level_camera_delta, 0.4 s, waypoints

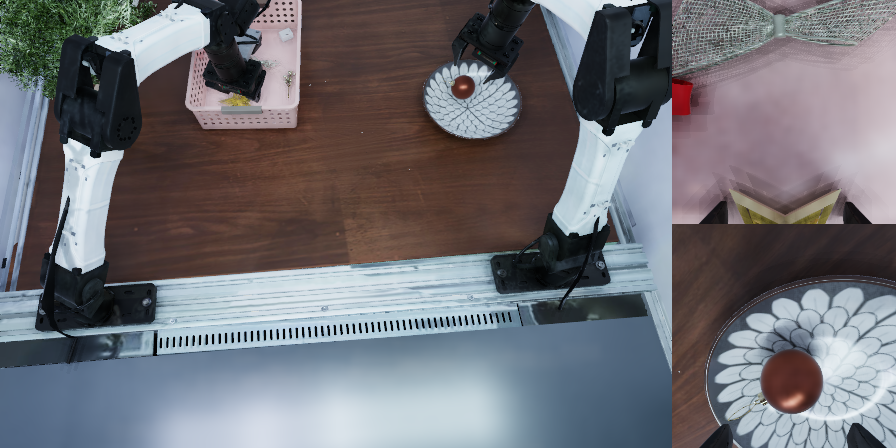R 257 753 645, -15 99 6, 82 16 -56, 62. L -206 827 650, 5 99 15, 94 0 -33, 62. Camera 843, -1 92 39, 100 1 0

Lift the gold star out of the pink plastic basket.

R500500500500501500499 L500502499500500501471
